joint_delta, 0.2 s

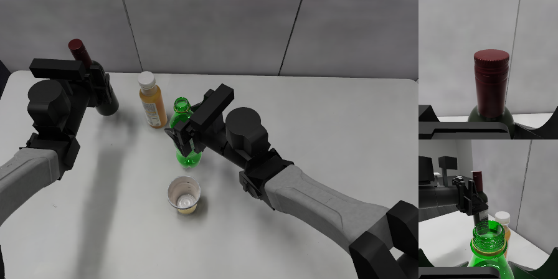R joints 38 110 69 33 -16 -2, 417 73 171, 59 80 -13, 80 -59 -1, 60. L joints -4 103 60 36 -1 0, 537 280 168, 99 -5 -12, -5 -100 0, 58. Camera 50 -7 796, 46 2 -89, 3 -100 -1

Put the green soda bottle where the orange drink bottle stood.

R495450459507520502496 L487460447514520499489
